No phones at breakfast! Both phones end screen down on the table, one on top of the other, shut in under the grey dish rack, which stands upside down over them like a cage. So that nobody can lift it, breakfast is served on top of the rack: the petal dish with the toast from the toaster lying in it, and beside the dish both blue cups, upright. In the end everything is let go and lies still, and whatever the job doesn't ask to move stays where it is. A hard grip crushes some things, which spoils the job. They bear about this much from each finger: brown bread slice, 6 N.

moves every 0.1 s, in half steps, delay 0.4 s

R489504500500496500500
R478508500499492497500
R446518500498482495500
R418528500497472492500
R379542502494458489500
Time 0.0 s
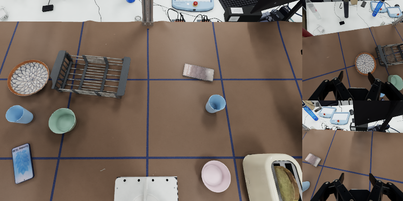C570 R672649362485595529598511516087 L311631358519596523595488470087

R347554502492448486500
R319562502491438484500
R299570503490432483500
R289572501490428481500
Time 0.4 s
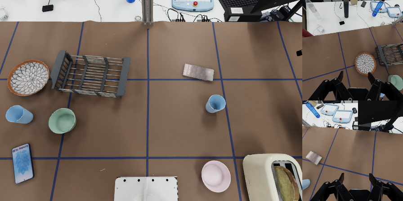C570 R667651362485595527597509522087 L311631358519596523595488470087

R283576501490426481500
R281576500490424481500
R279576499490424481500
R279578499488424480500
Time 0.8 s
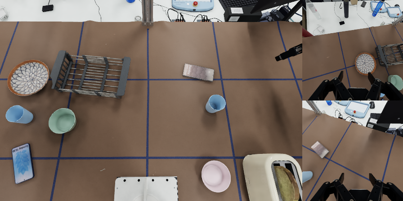C570 R647659362486597520590504544087 L311631358519596523595488470087

R281578500488424480500
R285580499488426480500
R290580499490426481500
R313584500491434484500
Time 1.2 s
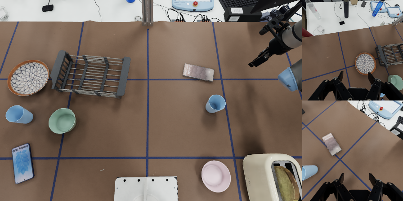C570 R620668363488599511572500570087 L311631358519596523595488470087

R335588499491442486500
R373584500494456489500
R406580499495468491500
R441564498498480495500
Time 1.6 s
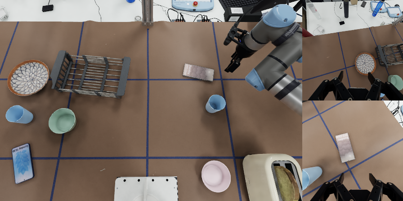C570 R595677363494600504547499588087 L311631358519596523595488470087

R464552499499488497500
R481534499499494497500
R489520500
R496510500
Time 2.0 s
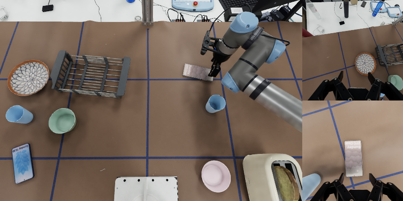C570 R578687363499600500528500596087 L311631358519596523595488470087

R497506501
hold
hold
hold
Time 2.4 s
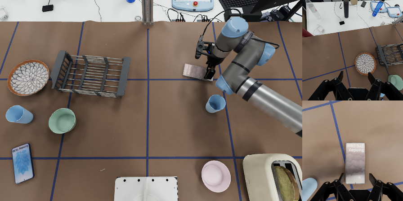C570 R575692363500600500525500597087 L311631358519596523595488470087

hold
hold
hold
R494502500 L512500498501502498500
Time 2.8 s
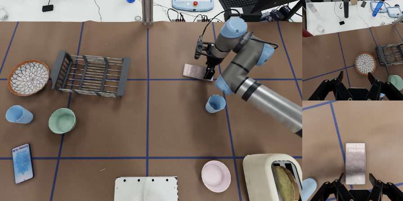C570 R575693363500600500524500597087 L311631358519596523595488470087

R489504500 L523498496504504495500
R482512502 L554496493508510490500
R478520502 L582492489513516484500
R478528502 L623490482520522478500
R480532501 L655486477524528471500
R487528501 L686484470531534465500
R491524501 L706482467532538461500
R496516500 L717480463536542458500
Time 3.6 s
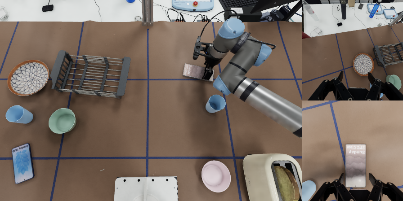C570 R573694363500600500524500597087 L315630358522595524594487468087

R497510501 L722482460535542456500
R500506500500502500485 L724480459535542456500
R500502500500502500485 L726478460537542456500
R500502500500502500485 L727478458537542456500
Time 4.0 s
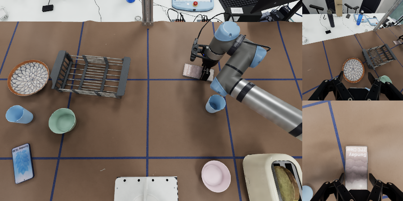C570 R571697363500600500524500597087 L337628355539586532586479453087

L727478458537544456500
R500492500500500500495 L729478459537544454500
R500484500500500500495 L728478461537544454500
R493462497500500504495 L728476461537542454500
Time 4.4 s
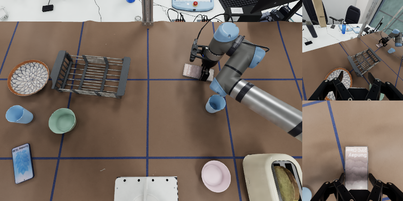C570 R571698363500600500524500597082 L364626351559573535572474435087

R484442496502498507490 L726476460535542454500
R461416489503498519490 L726476460535542456500
R438396482504496529490 L726476460535542456500
R401384472506494545490 L726476460537542456500
